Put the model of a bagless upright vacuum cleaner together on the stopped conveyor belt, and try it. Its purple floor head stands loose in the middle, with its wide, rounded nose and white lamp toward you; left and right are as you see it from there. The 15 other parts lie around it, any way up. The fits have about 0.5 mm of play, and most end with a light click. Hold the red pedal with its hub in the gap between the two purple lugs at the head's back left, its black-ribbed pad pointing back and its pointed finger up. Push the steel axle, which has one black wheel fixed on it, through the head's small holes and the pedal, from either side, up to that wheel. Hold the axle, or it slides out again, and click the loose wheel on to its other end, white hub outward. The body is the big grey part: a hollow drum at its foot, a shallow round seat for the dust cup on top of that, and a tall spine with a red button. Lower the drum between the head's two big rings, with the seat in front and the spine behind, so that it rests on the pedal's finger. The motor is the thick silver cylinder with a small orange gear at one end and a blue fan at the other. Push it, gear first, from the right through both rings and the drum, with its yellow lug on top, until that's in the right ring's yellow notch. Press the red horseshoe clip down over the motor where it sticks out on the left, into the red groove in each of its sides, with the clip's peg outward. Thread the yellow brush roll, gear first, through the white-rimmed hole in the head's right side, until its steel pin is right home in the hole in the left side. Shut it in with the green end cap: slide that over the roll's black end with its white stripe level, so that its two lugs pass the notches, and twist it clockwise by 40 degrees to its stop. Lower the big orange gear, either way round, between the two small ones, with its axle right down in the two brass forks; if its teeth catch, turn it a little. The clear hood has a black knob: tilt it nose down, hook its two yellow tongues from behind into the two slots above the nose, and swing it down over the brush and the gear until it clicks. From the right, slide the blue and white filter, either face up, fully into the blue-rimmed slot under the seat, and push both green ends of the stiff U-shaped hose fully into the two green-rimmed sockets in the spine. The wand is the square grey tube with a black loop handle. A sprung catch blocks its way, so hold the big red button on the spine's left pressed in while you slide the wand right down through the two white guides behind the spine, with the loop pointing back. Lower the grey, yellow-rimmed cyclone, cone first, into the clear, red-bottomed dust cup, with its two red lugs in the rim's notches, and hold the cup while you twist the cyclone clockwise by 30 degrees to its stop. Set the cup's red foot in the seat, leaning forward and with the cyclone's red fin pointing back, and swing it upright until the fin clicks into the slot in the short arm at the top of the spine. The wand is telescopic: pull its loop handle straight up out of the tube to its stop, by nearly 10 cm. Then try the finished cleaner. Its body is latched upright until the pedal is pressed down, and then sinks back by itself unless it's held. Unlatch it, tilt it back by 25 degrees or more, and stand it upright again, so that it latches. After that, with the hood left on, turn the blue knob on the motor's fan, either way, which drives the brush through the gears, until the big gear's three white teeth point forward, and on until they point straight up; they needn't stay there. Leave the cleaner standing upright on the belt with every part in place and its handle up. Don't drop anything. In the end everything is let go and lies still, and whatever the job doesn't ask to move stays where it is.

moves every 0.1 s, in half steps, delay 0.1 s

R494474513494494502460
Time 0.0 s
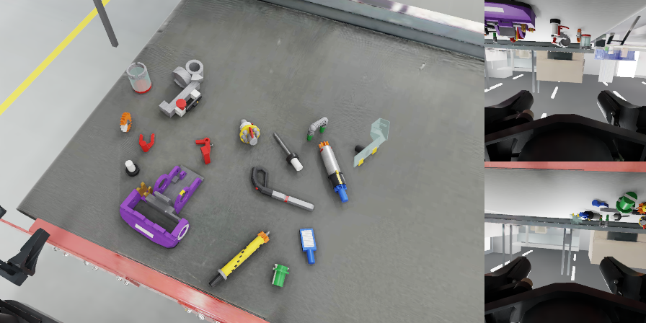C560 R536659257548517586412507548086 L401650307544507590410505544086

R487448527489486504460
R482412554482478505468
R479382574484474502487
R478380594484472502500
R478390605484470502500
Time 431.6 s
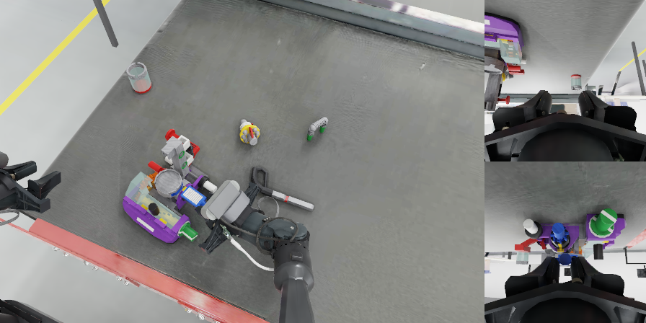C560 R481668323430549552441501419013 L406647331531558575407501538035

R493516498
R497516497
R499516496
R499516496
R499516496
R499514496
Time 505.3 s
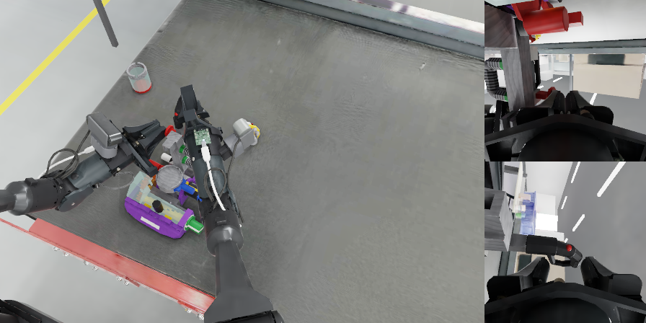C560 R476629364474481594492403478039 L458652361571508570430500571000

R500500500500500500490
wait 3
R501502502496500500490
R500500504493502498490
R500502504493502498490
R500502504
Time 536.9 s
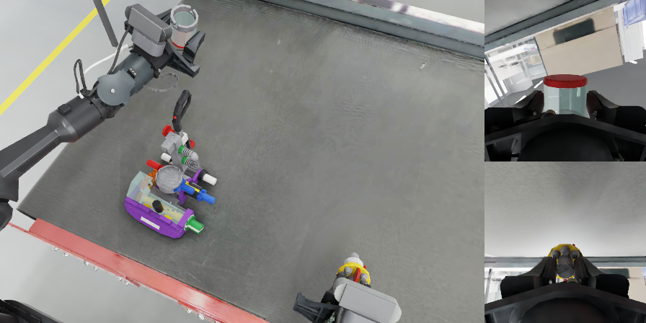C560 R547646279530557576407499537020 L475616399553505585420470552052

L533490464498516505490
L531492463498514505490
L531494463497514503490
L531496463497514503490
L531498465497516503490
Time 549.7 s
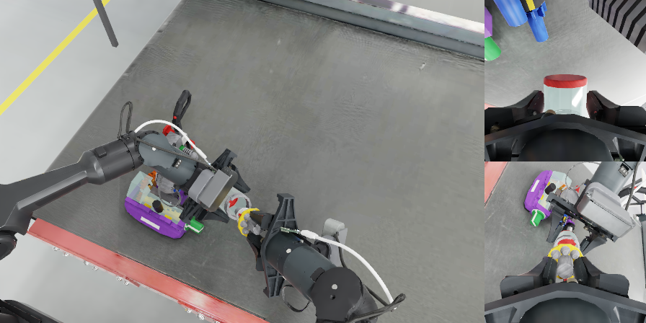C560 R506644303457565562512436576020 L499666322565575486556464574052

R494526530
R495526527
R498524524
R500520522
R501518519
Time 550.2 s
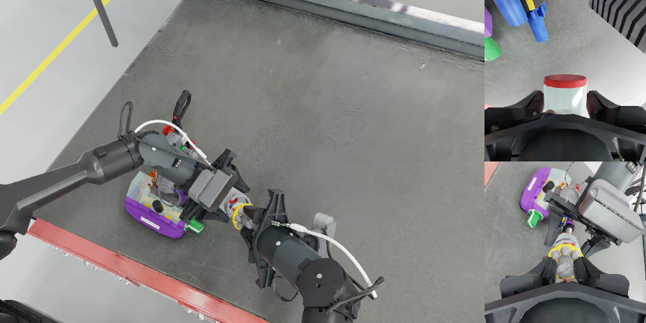C560 R504648308457565563512435575020 L499666322565575486556464574052

R501516519
R501518519
R500516517
R503512514
R505510509 L502498495
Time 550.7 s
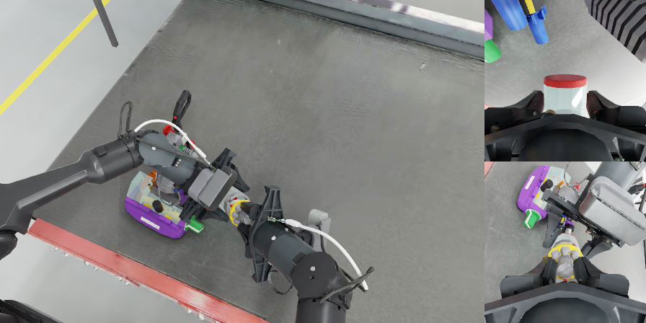C560 R503650310457565563512435575020 L498666323565575487556464575052

R505510507 L502496495
R505510507 L502496495
R507508506 L502496495
R507508506 L502496495
R506506504 L503496492
R506506504 L503494492
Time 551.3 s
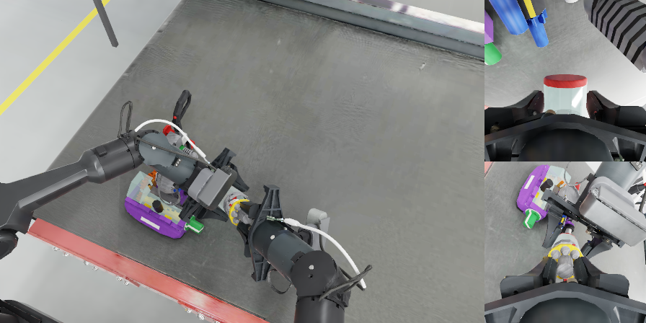C560 R502650310457565563512435575020 L498667323565575487556465575052

R506504504 L503494492
R505502502 L503494492
R505502502 L503494492
R505502502 L503494492
R504506505 L502494495
R504508509 L502494495
R502512512 L502494495
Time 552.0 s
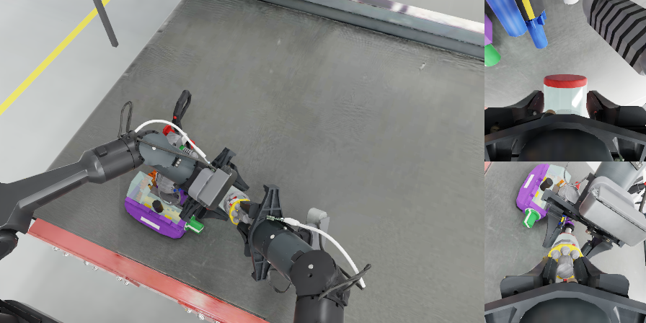C560 R502651310458565563511435575020 L498667324565575488556464575052

R504516516501502502490 L503494492
R505516518 L503492492
R505514513 L504490488
R505510509 L506488483
R507508506 L507486480
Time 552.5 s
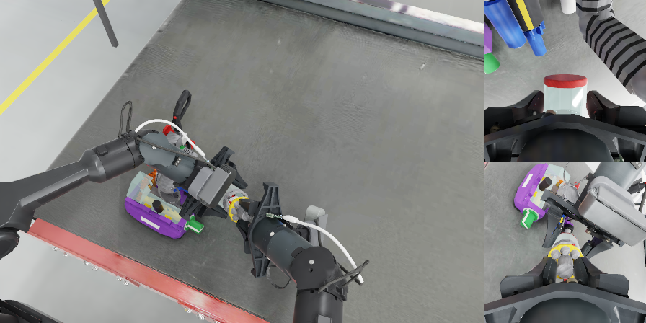C560 R502652312456564563512434574020 L497668326564576490555464575052

R507508506 L507486480
R507508506 L507486480
R507508506 L507486480
R508508505 L507486480
R507508506 L507484480
R506508504 L507484480
R506508504 L507484480
R506512511498502501490 L507484480
R506514515 L507484480
R505518518500500500490 L507484480
R505516519 L509480477499504496490
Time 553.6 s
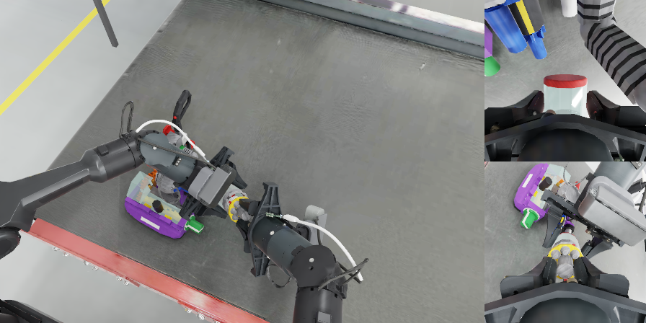C560 R502653313455564563512435575020 L497670326564576490555464575052

R506512517 L510476475499504496490
R508508514 L511474472498506494490
R509506512 L512470470496506495490
R509506512 L514470469496506495490
R509504512 L514470469495506493490
R509504512 L514470469495506493490
R508504510 L514470469496506495490
R510504509 L514470469496506495490
R508504510 L514470469495506493490
R508504510 L514470469495506493490
R510508509503502501490 L514470469495506493490
R511510511503500503490 L514470469496506495490
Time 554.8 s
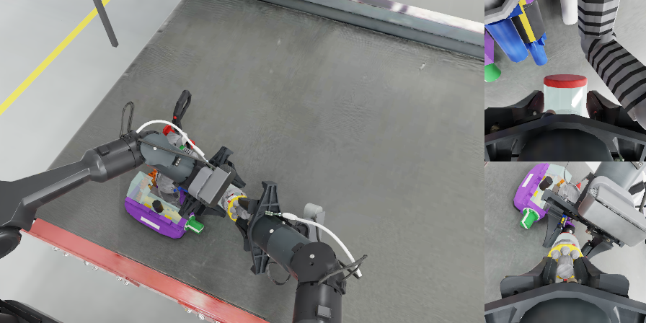C560 R502654314455564562511435575020 L496671327563577491555464576052

R505512513 L513470467495506493490
R501514515 L514470465495508493490
R501516515 L516470462496508495490
R501516515 L517470461496510495490
R501518515 L519468459495510493490
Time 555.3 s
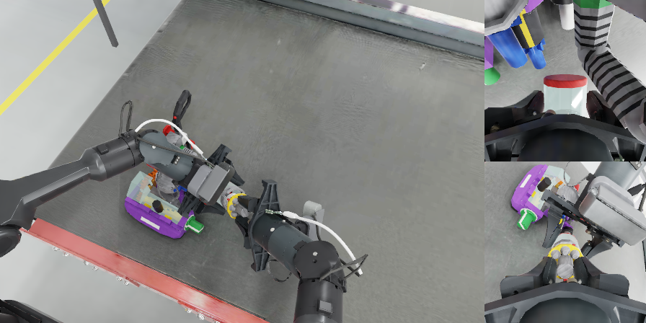C560 R501655315452562563511433574020 L496671329563577492554464576052

R500518517 L518466457495510493490
R500518517 L520464456495510493490
R500500500500500500490 L521464454495510493490
R500500500 L522462451495510491490
R502500499 L524460450495510491490
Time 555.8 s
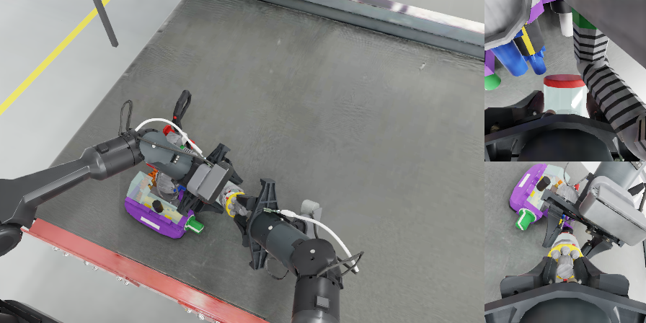C560 R501656316453562563511433574020 L495672330562578492554464576052

R501498497 L524460450495510491490
R500498496 L524460450495510491490
R502496495 L524460450495510491490
R502496493 L524460450495510491490
R501496491 L524460450495510491490
R501496491 L522462451495510491490
R499494492 L521462454495510493490
R499494492 L521462454495510493490
R500494489 L519462454495510493490
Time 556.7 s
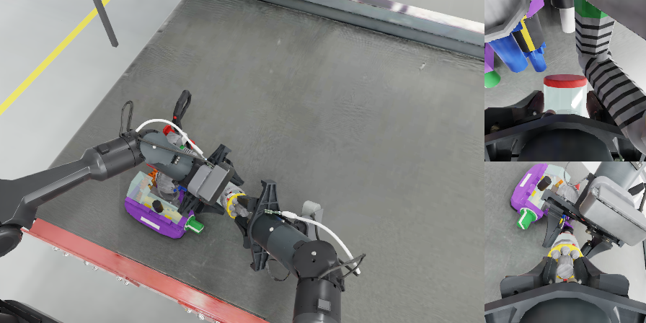C560 R501656315453562563511433574020 L496672329563577492554464576052

R500492489 L520462456495510493490
R498492490 L518462457495508493490
R497494493 L517464459495508493490
R497494493 L517466459495508493490
R497496493 L517468459495508493490
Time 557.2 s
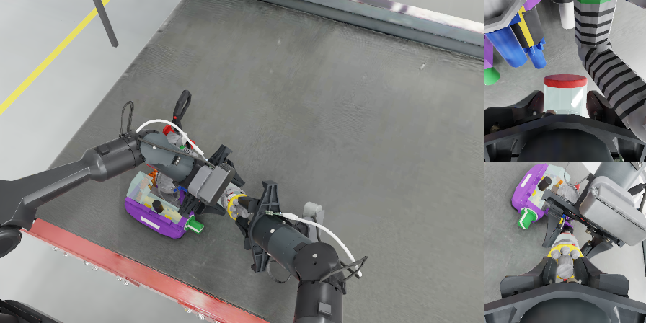C560 R501655315453562563511433573020 L496671328563577492554464576052

R498496494 L515468460495508493490
R501498497 L516468462495508493490
R506498498 L516468462495508493490
R505500502 L516468462495508493490
R503504507 L516468462495508493490
R501508513 L514468465495508493490
R497510516 L514468465495508493490
R500500500 L514468465495508493490
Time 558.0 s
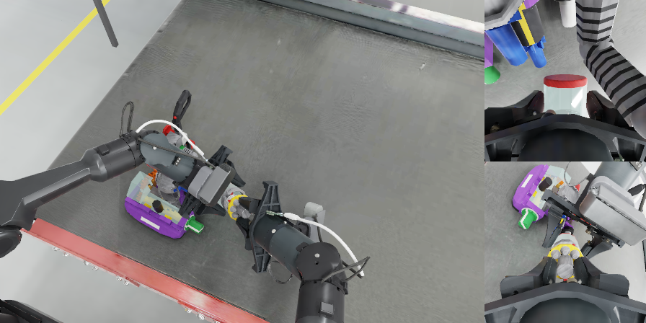C560 R502655315452561563510433574020 L496671328563577492554464576052

R500500500 L516468462495508493490
R502500499 L517468459495508493490
R501498497 L517466459495508493490
R502498495 L517468459495508493490
R502496495 L517468459495508493490
R502496493 L517468459495508493490
R502494493 L516468462495508493490
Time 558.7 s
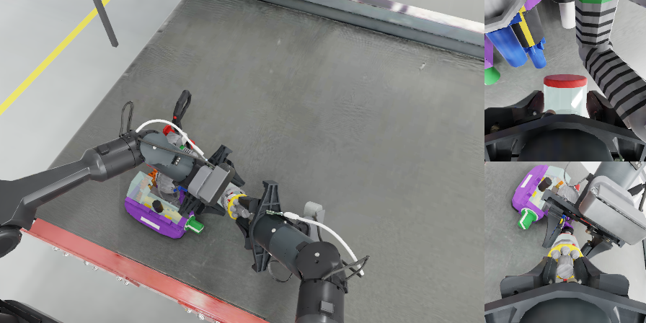C560 R502655315452562563511433574020 L496671328563577492554464576052

R503494492 L516468462495508493490
R503494490 L516468462496508495490
R501494491 L514468465496508495490
R500494489 L514470465496508495490
R500492489 L513470465496508495490
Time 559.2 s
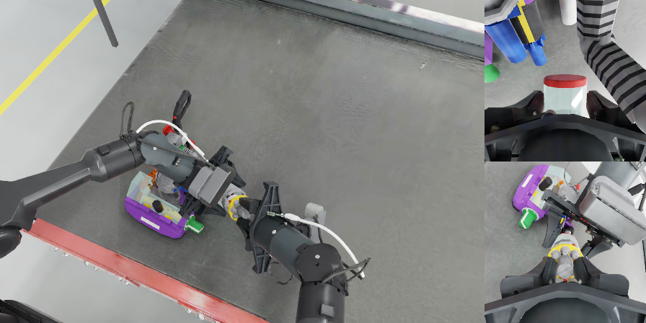C560 R502655314453562563511433574020 L497671327563577491554464576052

R500492489 L513470467496506495490
R499492492 L511470468496506495490
R499494492 L510470470496506495490
R497494493 L510472470496506495490
R498496494 L510472470496506495490
R500498494498502505490 L510472470496506495490
R502500493495506508490 L510474470496506495490
R502502493491510510490 L510472470496506495490
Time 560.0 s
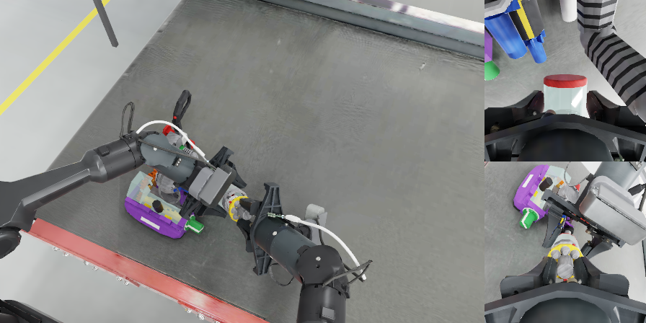C560 R502654313453562563511433574020 L497670327564577491555464575052

R504504494488512513490 L511472472496506495490
R504506494488512513490 L511472472496506495490
R505508496489512511490 L511472472496506495490
R505506496494504502490 L509474473496506495490
R504504499502496495490 L509474473496506495490
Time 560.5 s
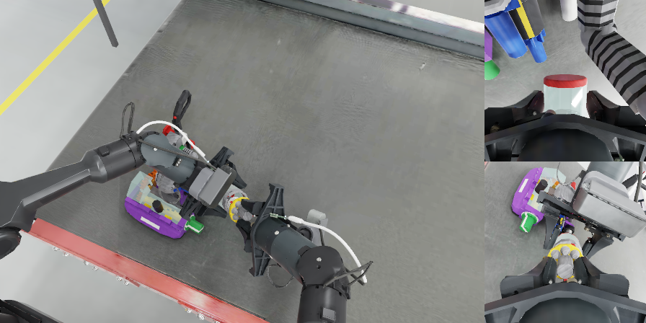C560 R503655313453562563522439576020 L497670326564577490555464575052

R501502497507490489490 L510474475496504495490
R494494496510482486490 L501488502
R492492497511482485490 L500490500
R493490498511482483490 L500490500
R493490498511480483490 L500490500
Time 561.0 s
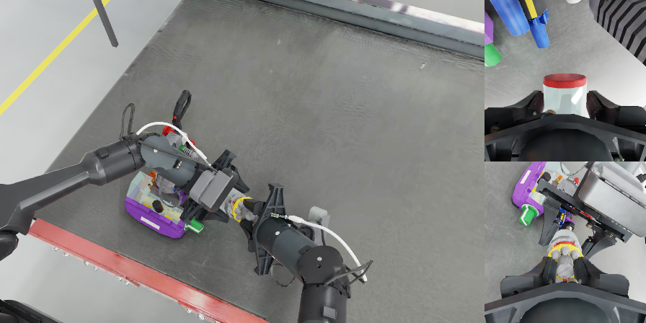C560 R504656314455563563512434574020 L498668323564576488556464575052

R494488500513480482490 L502490499
R494488500510484488490 L502490499
R493488498506488493490 L500492500
R492492497501496502490 L499494498
R492494495497502508490 L499494498
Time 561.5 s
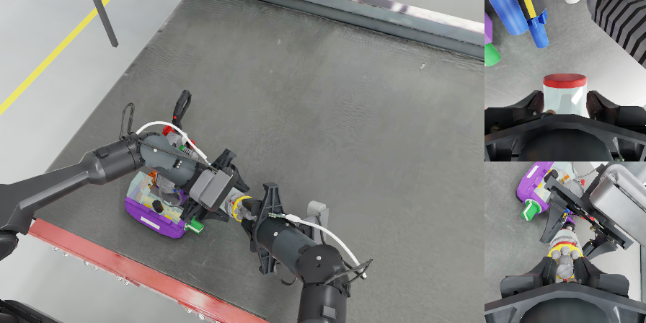C560 R504655314455563563503430572020 L498668323565575488556464575052

R491494493492508512490 L499494498
R493496492489512517490 L499494498
R493498492487512518490 L500494500
R495500491487512518490 L502494499
R496502491488514519490 L500494500
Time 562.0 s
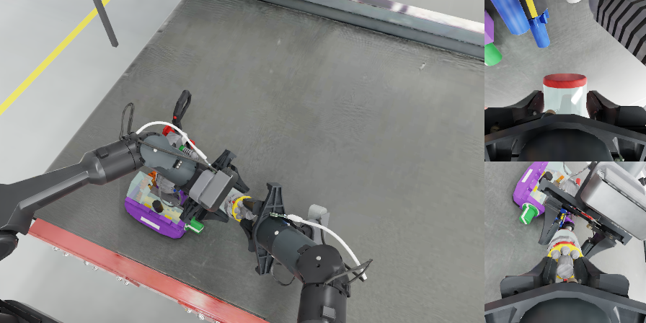C560 R504655314455563563514435575020 L498668323564576487556465575052

R498504490486514520490 L501494502
R497502493493504509490 L503494501
R498500494500496500490 L503494501
R499500496503490492490 L501494502
R499498498507486489490 L503494501
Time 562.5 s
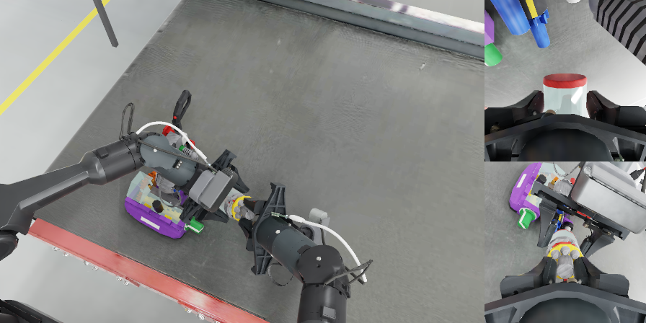C560 R503655314455563564518437575020 L498668323564576488556465575052

R497496497508484488490 L503494501
R497496497508484488490 L502494499
R495496498507486489490 L502494499
R495494498507488489490 L502496499
R495496498502492495490 L502496499
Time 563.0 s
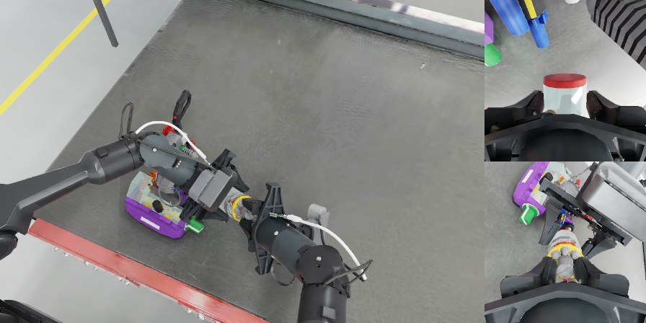C560 R503655314455563563510433573020 L498667323564576488556464575052

R497496497498498501490 L502496499
R499496496496502506490 L502496499
R499498496495504508490 L502496499
R498498494496502506490 L502496499
R496498495
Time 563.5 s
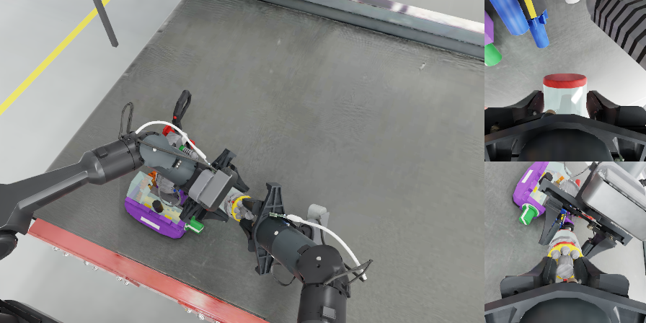C560 R503655314455563563511433574020 L498667323564576488556464575052

R496498495
R496498495
R496498495
R496498495
R496498495
R496498495
R492496497497502499490
R490492495495504498490
R491496499497504497490
